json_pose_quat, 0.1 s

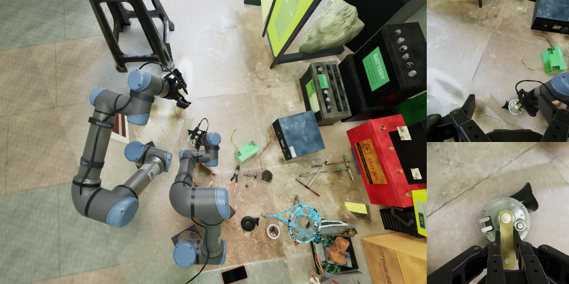R 347 245 63, -24 35 -90, 83 56 0, 19. L 380 353 525, 48 -1 -88, -4 -100 -1, 88. Camera 281 -95 1440, 11 20 -97, 87 -49 0
{"right": {"position": [0.347, 0.245, 0.063], "rotation": [0.194, -0.457, -0.862, -0.101], "gripper": 0.019}, "left": {"position": [0.380, 0.353, 0.525], "rotation": [0.000, 0.968, -0.019, 0.249], "gripper": 0.088}}

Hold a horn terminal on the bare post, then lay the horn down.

{"right": {"position": [0.351, 0.243, 0.077], "rotation": [0.194, -0.457, -0.862, -0.100], "gripper": 0.000}}
